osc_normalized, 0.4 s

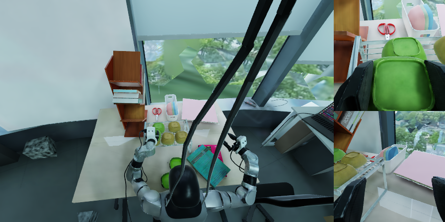R 318 -303 280, 86 51 -1, 51 -86 -4, 63. L 410 133 253, 94 -8 -34, -8 -100 0, 48. Camera -115 66 1021, 67 -3 -74, -6 -100 -1

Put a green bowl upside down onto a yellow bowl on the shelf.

[0.002, 0.004, 0.000, 0.002, -0.004, 0.001, -0.49, 0.004, 0.004, 0.003, 0.000, -0.002, 0.014, 0.89]
